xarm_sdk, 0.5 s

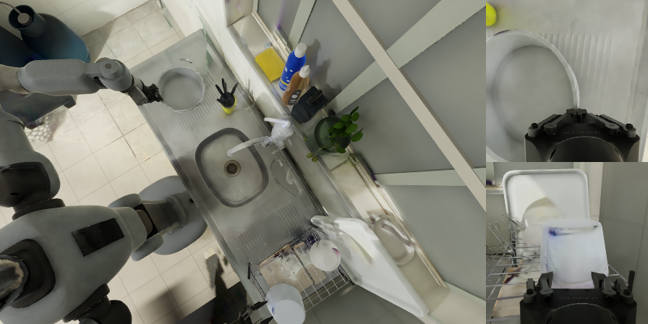R 330 -581 157, 97 -17 -19, -17 -99 0, 60. L 393 444 109, 21 2 -98, -97 -10 -21, 2. Camera 509 -86 1042, 6 8 -99, 85 -53 1
right.set_servo_cartesian([329.8, -581.4, 157.2, 179.5, -79.2, -9.4])
right.set_gripper_position(499)
left.set_servo_cartesian([392.9, 443.7, 108.7, -167.6, -0.1, -83.9])
left.set_gripper_position(20)

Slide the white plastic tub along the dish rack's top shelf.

right.set_servo_cartesian([345.0, -585.1, 155.9, 180.3, -79.1, -10.4])
left.set_servo_cartesian([392.8, 443.6, 108.7, -167.7, -0.1, -83.9])
left.set_gripper_position(0)
